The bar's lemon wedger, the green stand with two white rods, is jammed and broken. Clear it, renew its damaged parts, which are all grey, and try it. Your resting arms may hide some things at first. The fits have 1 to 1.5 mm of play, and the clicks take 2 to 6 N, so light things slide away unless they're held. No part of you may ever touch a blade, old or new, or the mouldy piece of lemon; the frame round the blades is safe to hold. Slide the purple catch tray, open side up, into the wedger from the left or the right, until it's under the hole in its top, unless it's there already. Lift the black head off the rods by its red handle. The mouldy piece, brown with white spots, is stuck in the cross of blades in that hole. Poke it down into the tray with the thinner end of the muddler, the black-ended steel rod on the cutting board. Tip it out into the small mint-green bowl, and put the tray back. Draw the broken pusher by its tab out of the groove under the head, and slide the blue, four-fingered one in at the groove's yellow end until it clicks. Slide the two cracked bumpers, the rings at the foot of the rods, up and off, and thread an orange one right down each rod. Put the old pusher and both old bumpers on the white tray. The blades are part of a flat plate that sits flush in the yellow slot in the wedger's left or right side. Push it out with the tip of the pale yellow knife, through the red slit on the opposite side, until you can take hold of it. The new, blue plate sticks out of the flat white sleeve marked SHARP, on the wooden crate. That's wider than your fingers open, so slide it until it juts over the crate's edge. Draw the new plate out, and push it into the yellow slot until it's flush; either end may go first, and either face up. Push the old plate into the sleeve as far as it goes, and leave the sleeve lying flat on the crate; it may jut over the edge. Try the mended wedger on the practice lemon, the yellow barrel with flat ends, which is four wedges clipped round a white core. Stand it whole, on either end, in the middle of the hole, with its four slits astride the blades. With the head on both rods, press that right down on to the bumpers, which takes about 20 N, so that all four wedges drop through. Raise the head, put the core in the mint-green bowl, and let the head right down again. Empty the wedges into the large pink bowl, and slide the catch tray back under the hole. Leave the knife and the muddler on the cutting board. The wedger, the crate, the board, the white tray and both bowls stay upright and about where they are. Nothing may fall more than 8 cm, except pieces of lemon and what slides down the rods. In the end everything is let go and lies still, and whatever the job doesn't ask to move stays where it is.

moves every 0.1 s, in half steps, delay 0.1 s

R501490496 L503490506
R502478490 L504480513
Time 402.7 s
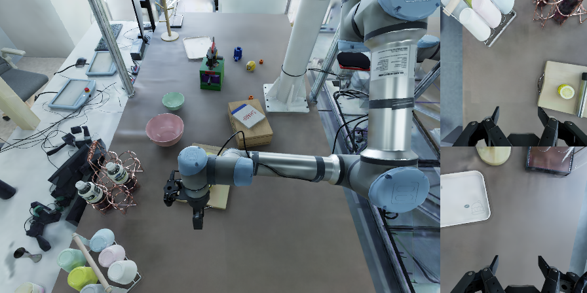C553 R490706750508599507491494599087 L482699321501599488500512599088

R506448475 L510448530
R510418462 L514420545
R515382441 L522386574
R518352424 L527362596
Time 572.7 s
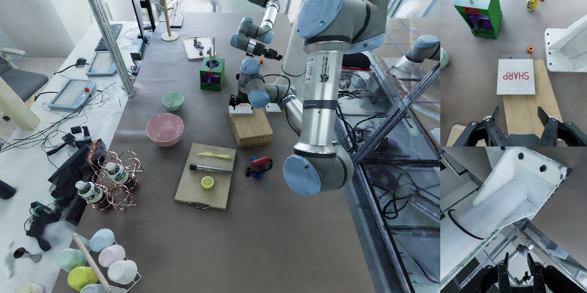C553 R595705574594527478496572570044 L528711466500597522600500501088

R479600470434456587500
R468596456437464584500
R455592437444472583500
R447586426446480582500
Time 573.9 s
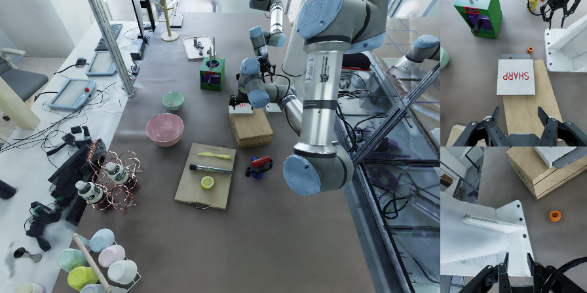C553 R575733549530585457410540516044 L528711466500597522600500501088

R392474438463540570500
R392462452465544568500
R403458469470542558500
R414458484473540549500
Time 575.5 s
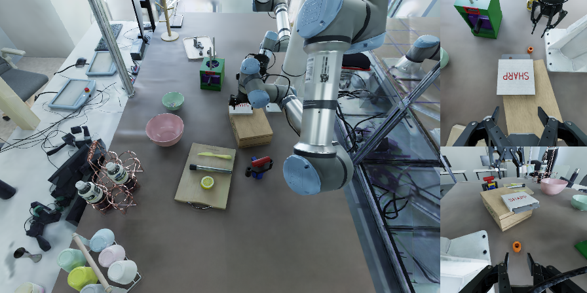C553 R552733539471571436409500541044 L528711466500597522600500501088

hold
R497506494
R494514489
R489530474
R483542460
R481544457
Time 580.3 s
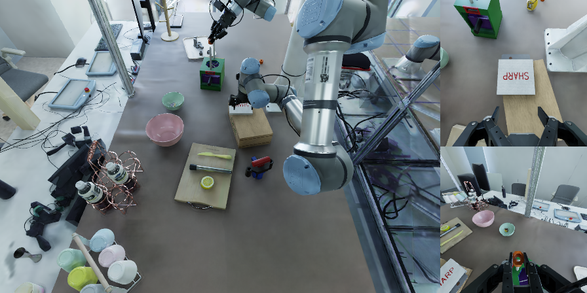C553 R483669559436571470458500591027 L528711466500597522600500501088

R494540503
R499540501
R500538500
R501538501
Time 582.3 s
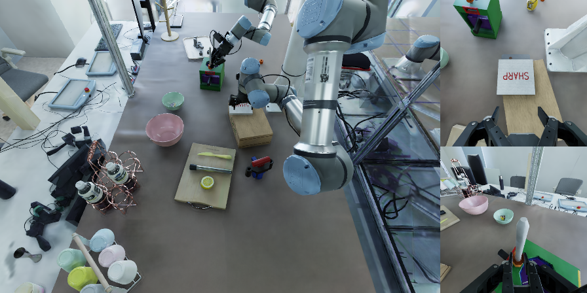C553 R482709559435571471459500591027 L528711466500597522600500501088

R501504501
R501504501
hold
R501502501500500500518
R500500500500500500518
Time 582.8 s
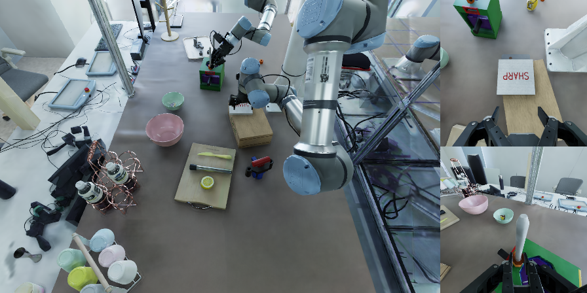C553 R482710559435571471459500591027 L528711466500597522600500501088

R500500500500500500518
R500498500500500500518
R500498500500500500518
hold
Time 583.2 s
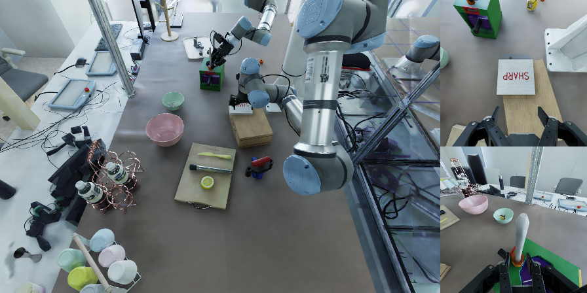C553 R482710560435571471459500591043 L528711466500597522600500501088

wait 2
R507488501
R513480504
R530454513
R544430519499502499500
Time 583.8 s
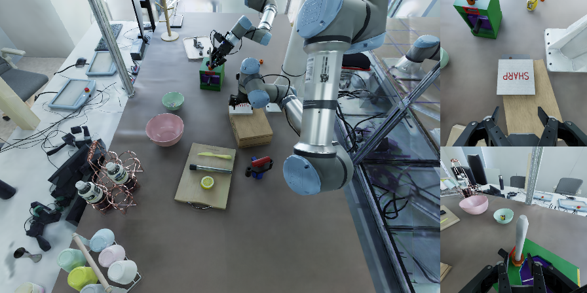C553 R483709560435571471459500591045 L528711466500597522600500501088

R562426523499508493500
R573428526499514487500
R589452528497526477500
R600476531497538469500
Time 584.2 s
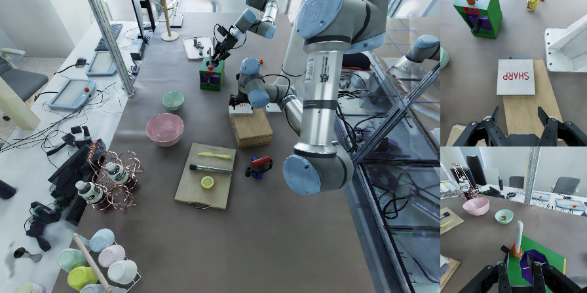C553 R490701562437572473462501592045 L528711466500597522600500501088

R621494543498554460500
R640508556498566455500
R645506571500574455500
R646504583502578459500
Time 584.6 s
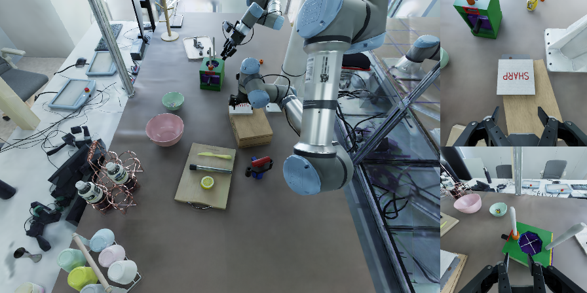C553 R503699567444581484481507598045 L528711466500597522600500501088

R650504599507584468500
R655506614512588472500
R660522620516592479500
R664538624520596483500
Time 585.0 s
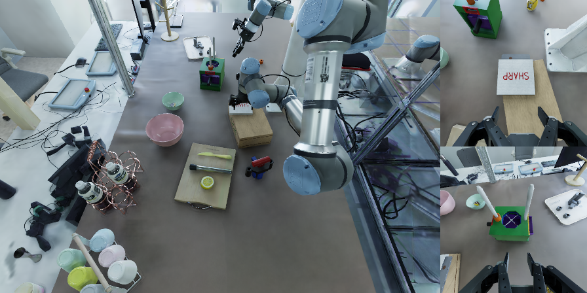C553 R522700578456590503516505599045 L528711466500597522600500501088

R664566616521596490500
R662586607524594493500
R655602598524588502500
R649612589527582507500
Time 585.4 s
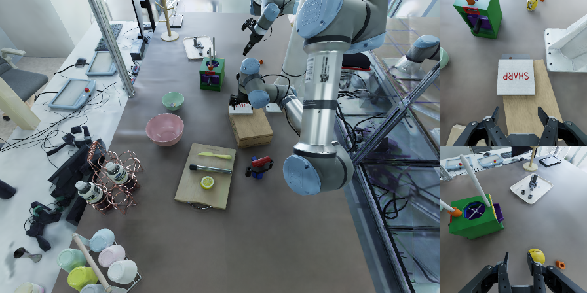C553 R541707592467591526554495584045 L528711466500597522600500501088

R648614590530576516500
R646614595532572524500
R638600595532564530500
R631588593531558534500
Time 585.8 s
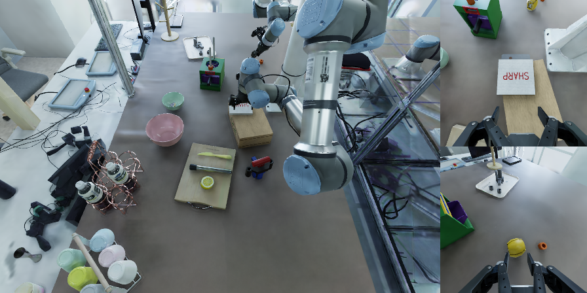C553 R559721603475585546578490561045 L528711466500597522600500501088

R610570583527546533500
R594556573522538531500
R570540557517526526500
R552528544513520521500
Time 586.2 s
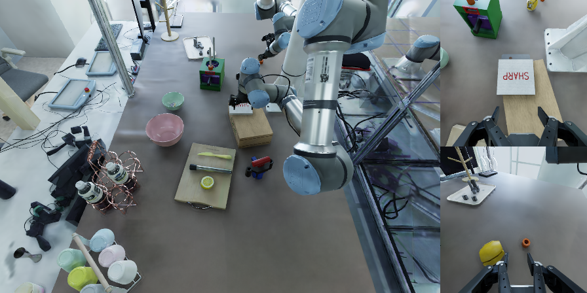C553 R573730613476576561591495542045 L528711466500597522600500501088

R534516529508512514500
R520510517506506509500
R510506510504504504500
R504504504
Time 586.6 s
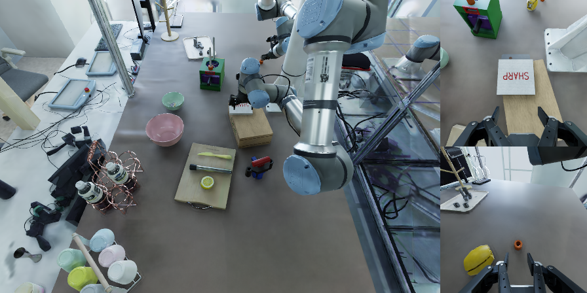C553 R578732617475571566593500536045 L528711466500597522600500501088

hold
hold
hold
hold
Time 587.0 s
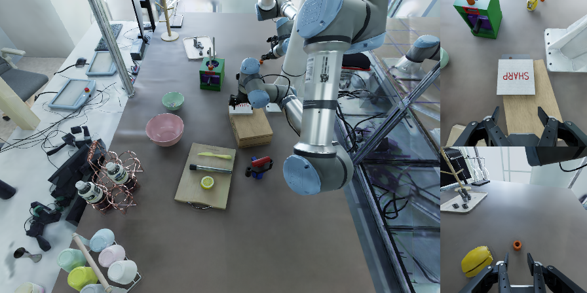C553 R578732617475570566593500536045 L528711466500597522600500501088

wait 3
R499506507
R494512514
R490528530
R485540545
R484544549
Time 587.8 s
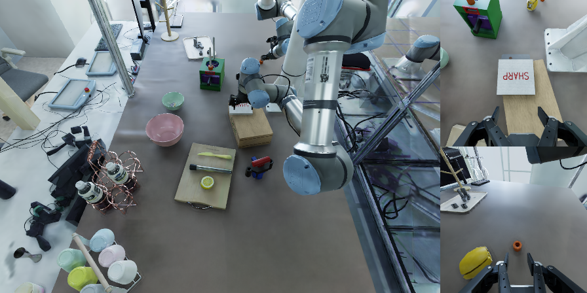C553 R578734619475570566594500535045 L528711466500597522600500501088

R484546549
R485542545
R486538539
R487536535
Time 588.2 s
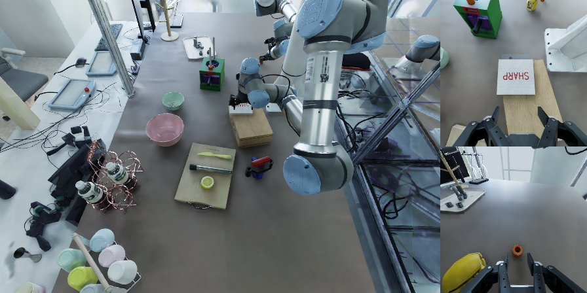C553 R576739624475570566594500535045 L528711466500597522600500501088

R488534534
R490530530
R490526527
R493520518
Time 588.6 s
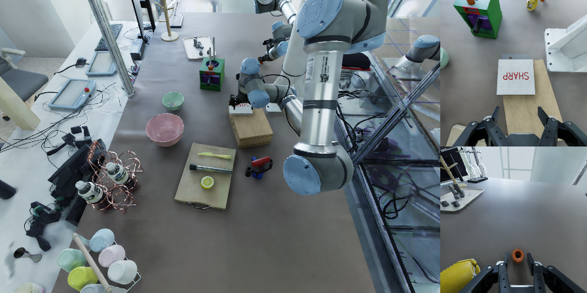C553 R574743628475570566594500535045 L528711466500597522600500501088

R496512513
R497508508500498500460
R499504504500498500460
R500502503500498500460
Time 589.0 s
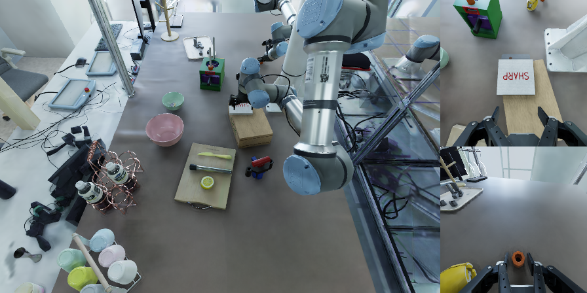C553 R574745630475570566594500535045 L528711466500597522600500501088

R499500501
R500500500500500500462
R501494499500500500471
R501490499500500500471
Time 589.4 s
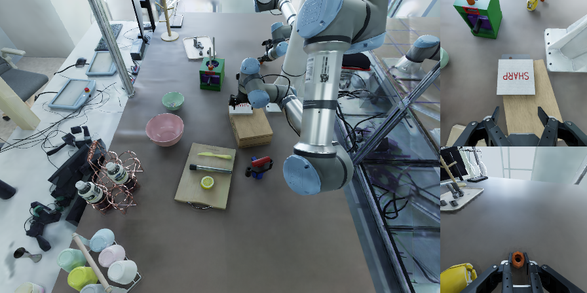C553 R574745630475570566593500536029 L528711466500597522600500501088

R501492499500500500471
R501494499
R501496499
hold
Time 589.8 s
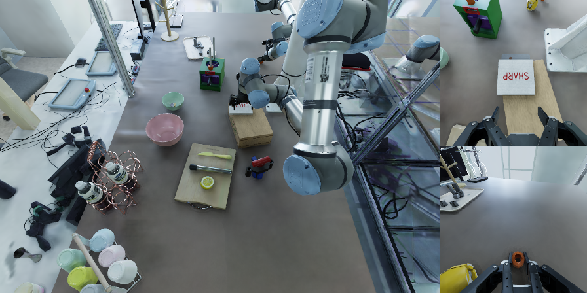C553 R574744630474570566593500536029 L528711466500597522600500501088

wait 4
R499488499
R500476500
R494446494499500499490
R492420489497498497490
R471402467496494493490
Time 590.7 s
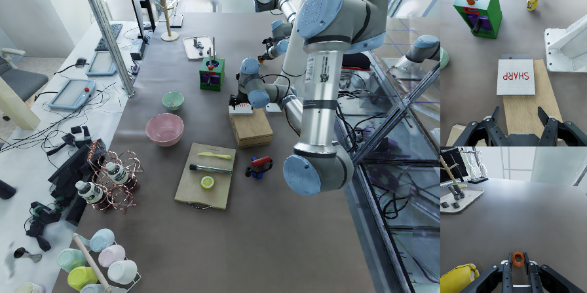C553 R574741630475571566593500536029 L528711466500597522600500501088

R454390444492488489490
R429374424487482484490
R409362410485476481490
R396348409483470480490
